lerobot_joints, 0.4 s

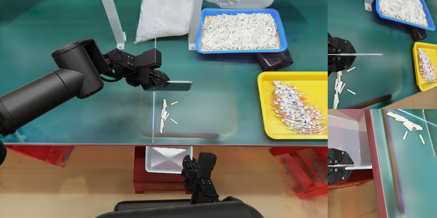R joints 26 -17 30 -111 -37 22 -34, 281 -77 -65, 63 14 -76, -4 -98 -21, 5. L joints -67 35 -86 -82 30 19 -40, 518 11 108, 11 -65 -76, -99 0 -15, 5. Camera 148 2 847, 35 2 -94, 1 -100 -2
{"right_j1.pos": 26.3, "right_j2.pos": -16.7, "right_j3.pos": 30.0, "right_j4.pos": -110.7, "right_j5.pos": -36.8, "right_j6.pos": 21.8, "right_j7.pos": -34.0, "right_grip.pos": 4, "left_j1.pos": -67.2, "left_j2.pos": 35.2, "left_j3.pos": -86.4, "left_j4.pos": -81.9, "left_j5.pos": 30.1, "left_j6.pos": 19.5, "left_j7.pos": -39.9, "left_grip.pos": 5}

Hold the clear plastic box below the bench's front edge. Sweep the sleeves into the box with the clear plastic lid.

{"right_j1.pos": 24.9, "right_j2.pos": -18.6, "right_j3.pos": 32.0, "right_j4.pos": -110.3, "right_j5.pos": -39.0, "right_j6.pos": 20.1, "right_j7.pos": -35.8, "right_grip.pos": 0, "left_j1.pos": -66.3, "left_j2.pos": 39.2, "left_j3.pos": -86.7, "left_j4.pos": -89.0, "left_j5.pos": 30.8, "left_j6.pos": 21.9, "left_j7.pos": -37.4, "left_grip.pos": 0}
